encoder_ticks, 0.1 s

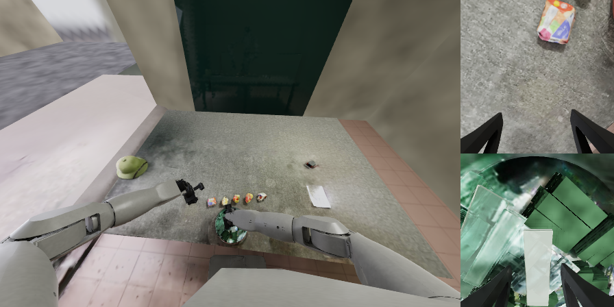R joints -33 -16 93 70 -106 -28 -51, 348 57 68, 4 2 -100, 27 -96 -1, 49. L joints 44 54 -90 -79 35 37 24, 483 323 161, 6 -12 -99, -86 -52 1, 66. Torso joints -46. Base. Camera 158 60 1047, 63 1 -77, 1 -100 0
1673,1861,3109,2845,840,1731,1462,49,2551,2657,1023,1154,2443,2465,2323,66,-46,0,0,2048

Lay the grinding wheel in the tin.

1672,1847,3106,2892,821,1728,1428,52,2551,2657,1023,1154,2443,2465,2323,67,-46,0,0,2048
